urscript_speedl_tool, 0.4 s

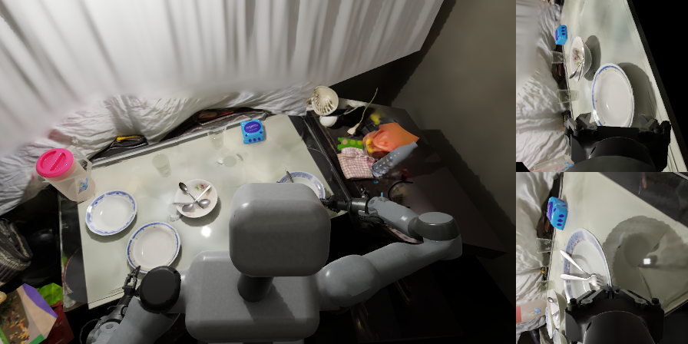R 303 1294 620, -72 58 39, 50 82 -28, 6. L -426 1251 271, 4 57 82, -3 82 -57, 88. Camera 1372, 2 86 51, 100 -3 0

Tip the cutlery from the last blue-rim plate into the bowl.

speedl(in_tool([0.000, 0.000, 0.000, 0.00, 0.00, 0.00]), a=5) # right
rq_move(255) # right
speedl(in_tool([0.000, 0.000, 0.000, 0.00, 0.00, 0.00]), a=5) # left
rq_move(0) # left
